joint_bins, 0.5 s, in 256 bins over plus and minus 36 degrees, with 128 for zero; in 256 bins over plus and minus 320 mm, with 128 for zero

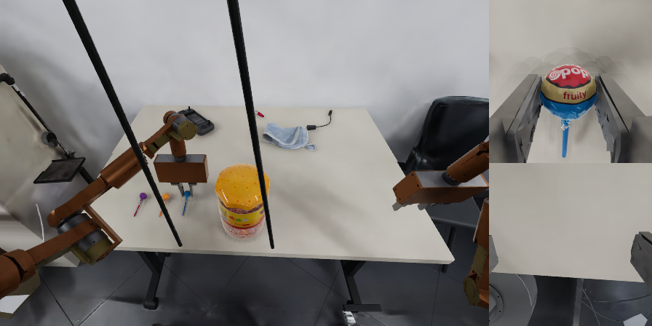R joints 127 -74 -65 -116 23 140 4, 489 -452 147, 20 2 -98, 3 -100 -1, 63. L joints 28 96 -62 -62 -36 111 -48, 623 197 34, -12 1 -99, -1 -100 0, 24. Base. Camera 121 0 679, 71 0 -70, 0 -100 0

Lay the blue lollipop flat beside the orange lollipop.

117 124 129 123 151 106 127 183 130 128 128 131 130 123 131 51 128 128 128
